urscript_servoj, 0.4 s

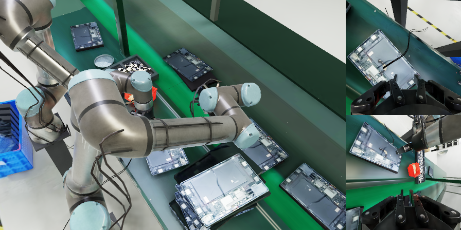R joints 80 -73 95 -98 -47 -21, 584 -86 213, -6 71 -71, -5 70 71, 22. L joints 35 -82 123 -131 -90 -90, 370 4 67, 0 0 -100, -58 81 0, 56. Camera 34 -684 1096, 36 52 -77, 83 -56 1
servoj([1.3922, -1.2670, 1.6569, -1.7046, -0.8215, -0.3590]) # right
rq_move(192) # right
servoj([0.6158, -1.4277, 2.1474, -2.2901, -1.5736, -1.5732]) # left
rq_move(93) # left

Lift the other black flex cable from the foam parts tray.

rq_move(191) # right
servoj([0.7128, -1.7665, 2.5445, -2.3486, -1.5736, -1.3716]) # left
